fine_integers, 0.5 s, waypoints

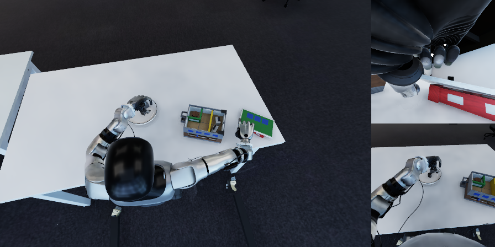R 268 -462 36, 67 -17 -72, -69 19 -70, 27, tips -12 -77 133, -12 -117 132, 0 -81 80, 14 -82 76, 29 -85 72. L 382 -14 119, 2 -54 -84, 95 -24 18, 29, tips -7 72 134, -10 114 132, 0 80 80, 14 84 74, 31 84 74. Camera -142 -125 831, 50 -6 -87, -14 -99 0
26762,-46229,3588,-15443,20243,-8084,2691,-1185,-7701,13344,-1218,-11668,13154,-15,-8070,7997,1423,-8235,7602,2906,-8457,7233,38243,-1447,11874,21175,15686,-4411,2913,-688,7162,13414,-995,11361,13210,-46,8014,7951,1431,8361,7415,3069,8401,7438

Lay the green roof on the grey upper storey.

27450,-46804,3596,-15354,20264,-8123,3115,-1172,-7745,13329,-1207,-11621,13143,-11,-8065,8013,1423,-8236,7600,2906,-8457,7232,38234,-1449,11848,21189,15684,-4390,3240,-670,7237,13388,-979,11282,13191,-48,8017,7944,1429,8365,7407,3069,8401,7438
